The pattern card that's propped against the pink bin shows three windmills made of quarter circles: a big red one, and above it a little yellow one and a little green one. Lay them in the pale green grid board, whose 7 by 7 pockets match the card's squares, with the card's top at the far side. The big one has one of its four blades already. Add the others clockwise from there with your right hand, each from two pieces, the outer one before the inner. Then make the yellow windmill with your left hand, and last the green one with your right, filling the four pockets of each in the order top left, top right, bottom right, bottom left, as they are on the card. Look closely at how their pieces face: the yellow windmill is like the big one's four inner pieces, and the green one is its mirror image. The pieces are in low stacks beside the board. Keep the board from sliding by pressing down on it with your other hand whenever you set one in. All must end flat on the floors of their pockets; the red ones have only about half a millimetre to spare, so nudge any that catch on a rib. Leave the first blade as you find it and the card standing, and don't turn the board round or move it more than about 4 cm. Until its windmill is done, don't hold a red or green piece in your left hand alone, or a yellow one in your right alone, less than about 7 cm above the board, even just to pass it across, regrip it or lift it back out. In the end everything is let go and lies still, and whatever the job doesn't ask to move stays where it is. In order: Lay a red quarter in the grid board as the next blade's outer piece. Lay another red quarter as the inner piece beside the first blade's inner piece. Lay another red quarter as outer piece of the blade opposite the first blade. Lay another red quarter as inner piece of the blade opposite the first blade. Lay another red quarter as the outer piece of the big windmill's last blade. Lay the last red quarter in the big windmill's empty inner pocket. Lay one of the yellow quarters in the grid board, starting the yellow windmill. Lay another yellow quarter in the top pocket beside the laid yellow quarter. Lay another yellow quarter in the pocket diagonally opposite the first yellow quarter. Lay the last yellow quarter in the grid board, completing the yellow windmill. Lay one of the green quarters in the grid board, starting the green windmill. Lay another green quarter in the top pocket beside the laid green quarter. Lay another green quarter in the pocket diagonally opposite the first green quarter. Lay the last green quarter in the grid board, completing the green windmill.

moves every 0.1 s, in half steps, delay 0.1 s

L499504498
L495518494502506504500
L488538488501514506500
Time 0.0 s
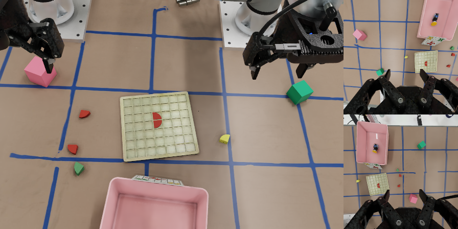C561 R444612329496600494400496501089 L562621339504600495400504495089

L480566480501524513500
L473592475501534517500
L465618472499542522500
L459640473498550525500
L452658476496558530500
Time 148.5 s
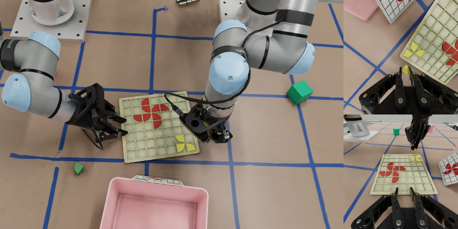C561 R481702350570571512517500401040 L537699343500600500428500569023

L437518507500468500490
L459512506500478500490
L476508504500488500490
L486506502500494500490
L492504501
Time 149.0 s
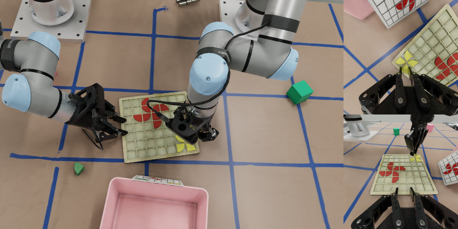C561 R481702350570571512517500401040 L530700344500600500419500558023

L496504502
L498504501
hold
hold
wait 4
L501504502500496500490
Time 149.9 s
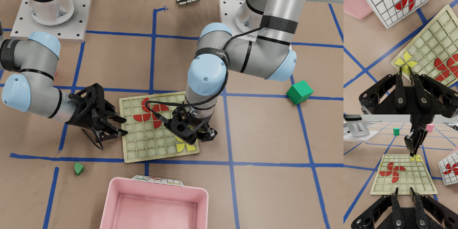C561 R481702350570571512517500401040 L529701344500600500419500558023

L503508503500494500490
L503508503500494500490
L502508504
L501504502
hold
L502502499500498500514
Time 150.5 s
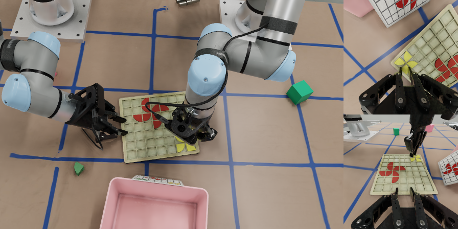C561 R481702350570571512517500401040 L529702344500600500417500556023

L502500499500500500509
L502500499500500500509
L502500499500500500509
L509500496
L516500491
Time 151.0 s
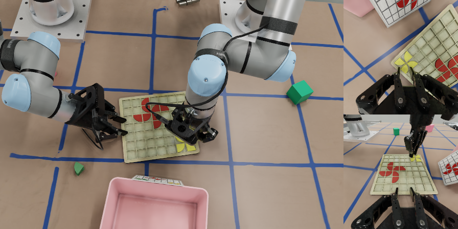C561 R481702350570571512517500401040 L529702344500600500417500556032

L514500492
L510500493
L505500496
hold
hold
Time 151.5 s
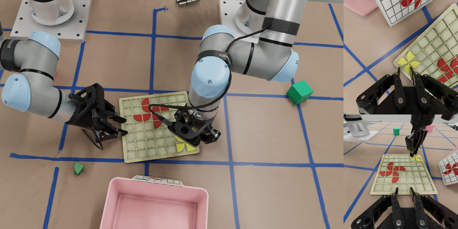C561 R481702350570571512517500401040 L531702343500600500417500556032

hold
L499494498500500500507
L499490498500500500507
L500478500500500500507
L500466500500500500507
L500424500
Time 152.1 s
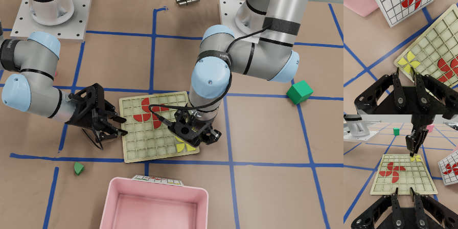C561 R481702350570571512517500401040 L531701343500600500417500556039

L500390500
L498402501
L499426503
L499454503
L499476503
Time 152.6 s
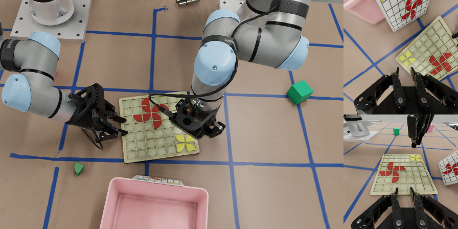C561 R481702350570571512517500401040 L531689342500600500417500556039

L499486503
L498492501
L498496501
hold
hold
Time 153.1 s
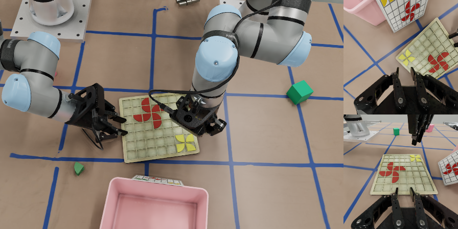C561 R481702350570571512517500401040 L531687343500600500417500556039

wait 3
L501504502501502502500
L502510504502506505500
L502518510503512512500
L504530518505520520500
L505538526503528527500
L503542531501536537500
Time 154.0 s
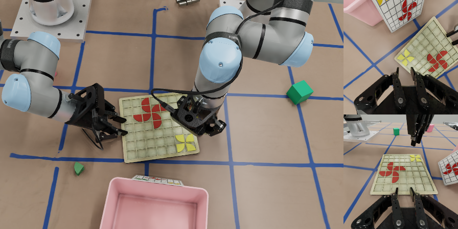C561 R481702350570571512517500401040 L531689344494600501421495561039

L501544537498542543500
L498542540492546550500
L498536543486550552500
L496528544479552556500
L493520543471552557500
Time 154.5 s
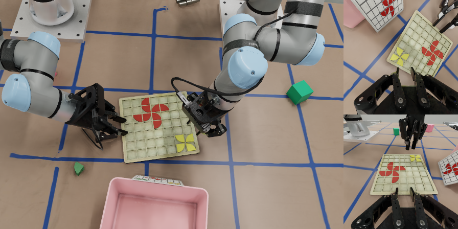C561 R481702350570571512517500401040 L531696350471596503440480578039

L492510541465552558500
L491500537459548556500
L490490535455544551500
L490482531453540547500
L493478527455534540500
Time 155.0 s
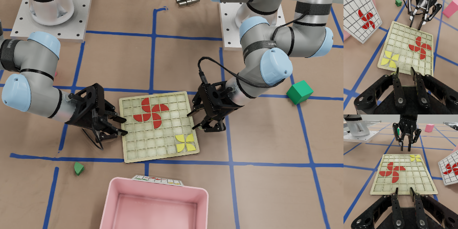C561 R481702350570571512517500401040 L529697355444583496469483593039

L493476523458528534500
L495476518464520527500
L497482512473514519500
L500488509482508513500
L500492504490504507500
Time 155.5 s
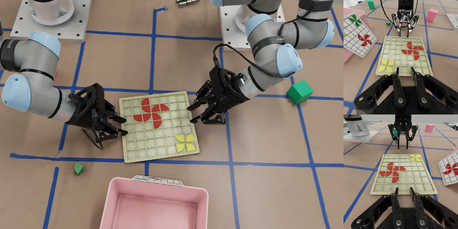C561 R481702350570571512517500401040 L528694358431572489482498598039

L502496504495502502500
hold
hold
hold
hold
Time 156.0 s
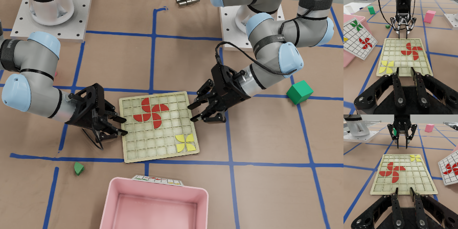C561 R481702350570571512517500401040 L528693359430571488483500599039

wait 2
R499498503 L500512500
R499494503 L500524500
R499492503 L500534500
R499482503 L500542500
R498474501 L500546500
R499468498 L501546502
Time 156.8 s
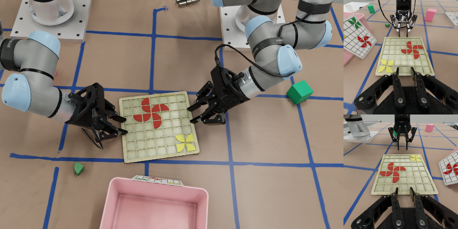C561 R481701351570571512517501401040 L529697358430571488483500599039

R499460498 L501536502
R498454496 L499526503
R498450496 L501516502
R498448496 L500510500
R499450498 L500508500
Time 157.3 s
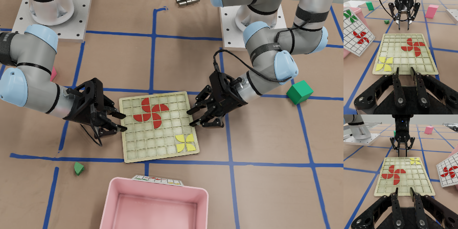C561 R481695351570571512517501401040 L529701359430571488483500599039

R499452498 L500506500
R499456498 L500506500
R499460498
R498462496
R498466496
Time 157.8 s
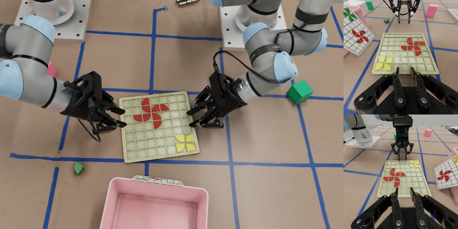C561 R481689351570571512517501401040 L529702359430571488483500599039

R500468496
R501470497
R499472498
R499474498
R499478498
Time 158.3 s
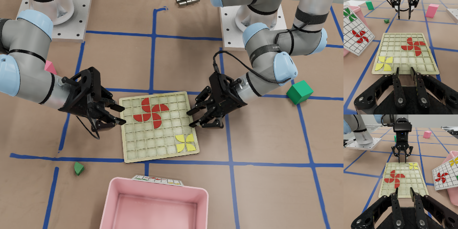C561 R481685351570571512517501401040 L529702359430571488483500599039

R499480498
R499482498
R501482497
R501482497
R501484497
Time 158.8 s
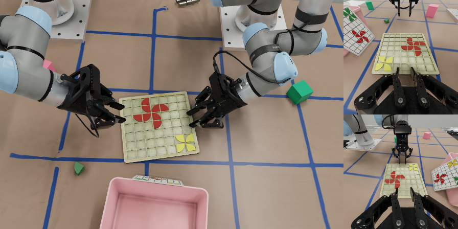C561 R481683351570571512517501401040 L529702359430571488483500599039

R499484498
R499486498
R499486498
R499486498
R499488498
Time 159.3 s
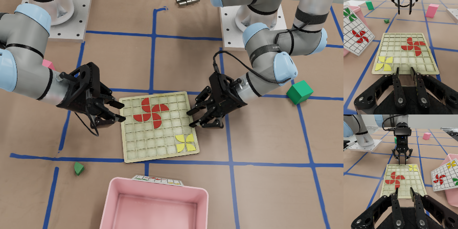C561 R481682351570571512517501401040 L529702359430571488483500599039

R499488498
R498488496
R498486496
R498486496
R499488498
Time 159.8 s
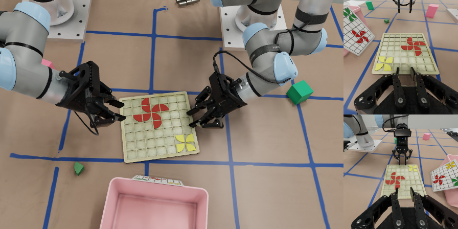C561 R481680351570571512517501401040 L529702359430571488483500599039

R499490498
R499492498
R499494498
R500494496
R501494497
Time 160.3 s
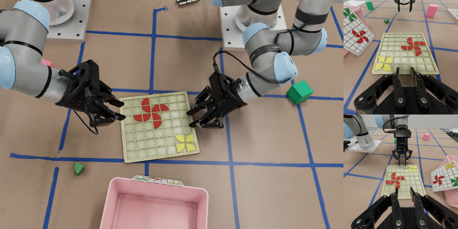C561 R481680351570571512517501401040 L529702359430571488483500599039

R499496498
hold
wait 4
R499504498500498500500
R496508495495492502500
R491516491488484508500
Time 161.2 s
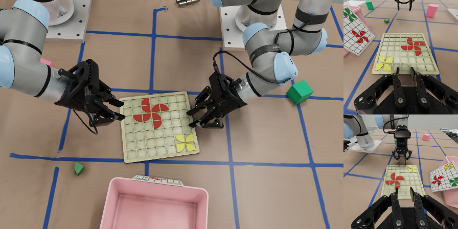C561 R481679350570571512517500401040 L529702358430571488483500599039

R484524485479472512500
R478534481470462516500
R471540474461450520500
R463548466453440523500
R455552459449430528500
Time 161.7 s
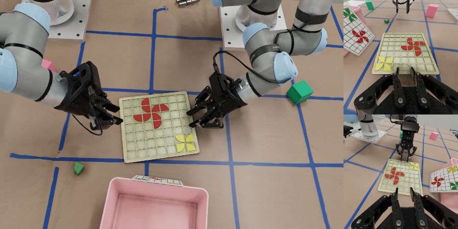C561 R477683347562578513535488407040 L529702358430571488483500599039

R449554451448420530500
R444554444447412533500
R439552438448406535500
R437550434449402537500
R435546429451400538500
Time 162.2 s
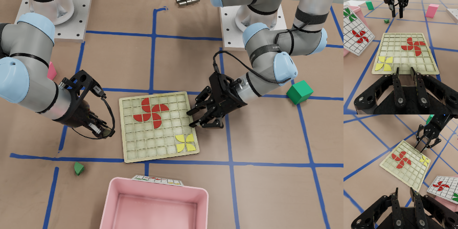C561 R469691340542590512573474437040 L529702358430571488483500599039

R436542426456400538500
R437536425460400538500
R440530426466404537500
R444524429470408536500
R448518434475416533500
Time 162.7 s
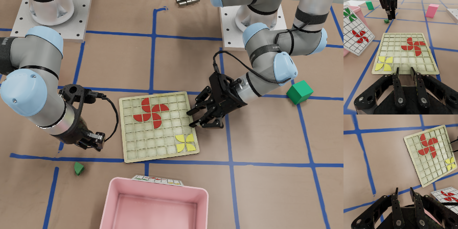C561 R459696329518598507598483488040 L529702358430571488483500599039

R455514439481424531500
R463510447486436526500
R469506457488448523500
R479504468492462517500
R486504480496476511500
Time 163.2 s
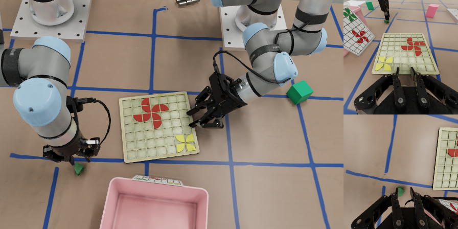C561 R453698320502600501597497524040 L529702358430571488483500599039

R492504488498486505500
R498504495499494503500
R499504498
R502504499
R502504499
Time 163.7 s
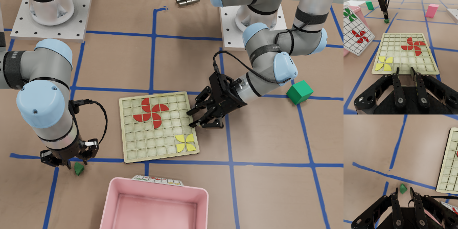C561 R452698319500600500596500529040 L529702358430571488483500599039

R502504499
hold
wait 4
R499504498
R501514493
R500518491500498500500
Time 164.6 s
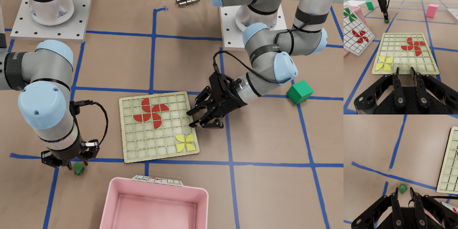C561 R452698319500600500596500529040 L529702358430571488483500599039

R500516491
R499512494
R501508497
R499504498
hold
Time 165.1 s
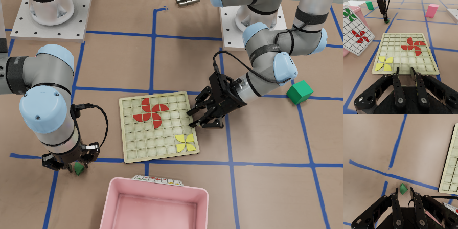C561 R452700318500600500595500530040 L529702358430571488483500599039

hold
hold
hold
R500500500500500500461
R500498500500500500461
R500500500500500500461
